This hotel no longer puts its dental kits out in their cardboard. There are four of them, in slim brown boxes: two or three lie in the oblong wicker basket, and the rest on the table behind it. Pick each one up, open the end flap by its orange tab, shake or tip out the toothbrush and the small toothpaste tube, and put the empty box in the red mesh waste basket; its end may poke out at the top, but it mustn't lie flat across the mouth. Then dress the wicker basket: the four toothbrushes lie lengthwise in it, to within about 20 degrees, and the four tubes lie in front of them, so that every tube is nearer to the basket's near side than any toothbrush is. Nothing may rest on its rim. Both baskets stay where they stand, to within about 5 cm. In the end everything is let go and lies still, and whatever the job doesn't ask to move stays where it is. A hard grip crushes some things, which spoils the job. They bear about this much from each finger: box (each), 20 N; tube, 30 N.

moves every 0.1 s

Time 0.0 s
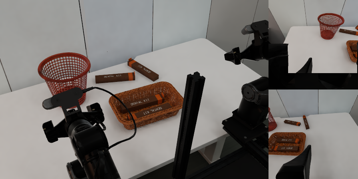C539 R587631464460555573589505545100 L451636391464548580589493545100

R494504501496495496495
R487508503493489492495
R482511504490485488492
R480510504490484486492
R481508506491485486492
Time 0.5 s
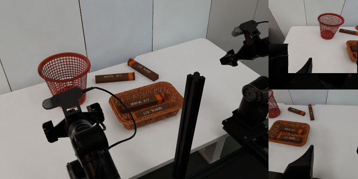C539 R582636465458569559582501557089 L451636391464548580589493545100

R480507506492485486492
R478508506491484487492
R476508506491484487492
R475509507492483487492
R475509507492484487492
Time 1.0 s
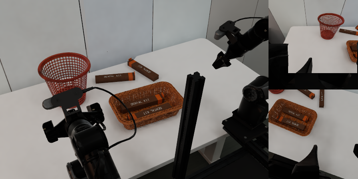C539 R573641466464585538568496574075 L451636391464548580589493545100

R474510508493483487492
R473511508493483487492
R471512508493482488492
R469513508493482488492
R466515509493481489492
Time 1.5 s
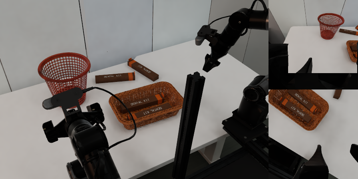C539 R565647468474594521550494587062 L451636391464548580589493545100

R464516509493481490494
R462518510494480491500
R460519509495479492500
R471512507497485496500
R471513507498485497500
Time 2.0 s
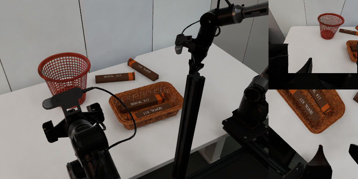C539 R551656472485599505524498597057 L451636391464548580589493545100

R467515508498484497500
R470514507498486497500
R467515508498485498500
R465516508498484498500
R466516508499484499500
